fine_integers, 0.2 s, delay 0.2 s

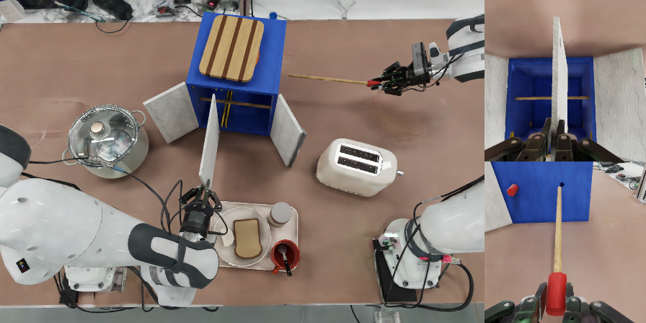R 550 -472 130, 12 81 -58, 99 -15 -1, 23. L 159 138 179, 95 -15 -28, 16 99 0, 6. Camera -89 23 1036, 35 0 -94, -1 -100 0
55047,-47181,13012,-17896,-15287,-9192,2255,15890,13795,17855,1506,18529,-1061,633

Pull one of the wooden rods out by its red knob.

54487,-47276,13624,-17829,-15393,-9226,0,15822,13835,17587,1413,18640,-1030,19
